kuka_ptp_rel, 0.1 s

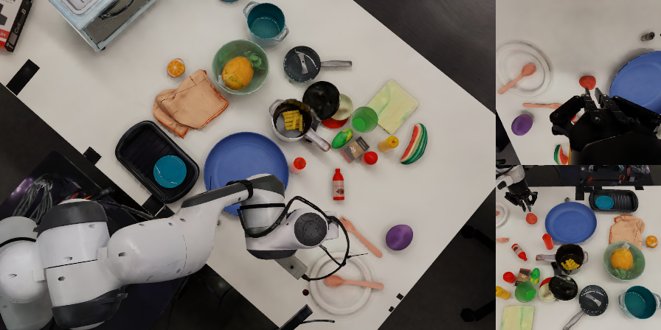R joints -35 27 -5 -108 4 135 -43, 491 -403 102, 0 1 -100, 0 100 1, 19. Camera 415 -299 1410, 9 8 -99, 66 -75 0

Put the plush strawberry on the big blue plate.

PTP_REL {A1 -0.05, A2 0.97, A3 0.06, A4 0.10, A5 0.14, A6 0.88, A7 -0.11}
GRIP(60.1)
